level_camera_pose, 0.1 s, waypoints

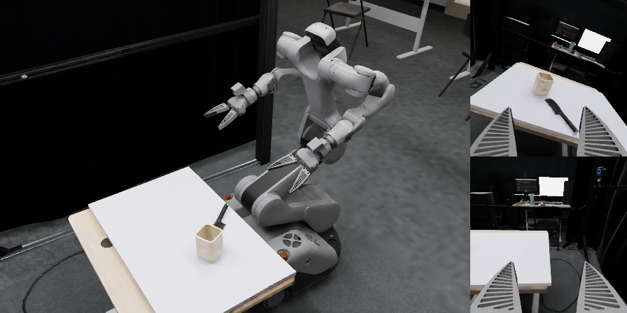R -103 1065 1850, -79 35 -50, -53 -1 85, 119. L 177 1078 1414, -79 37 -49, -61 -33 73, 119. Base. Camera 1309, 0 56 83, 100 0 0
R474766712421535450447499585119 L544770603421537451439467573119 B500500500

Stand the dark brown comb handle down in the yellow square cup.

B521500500
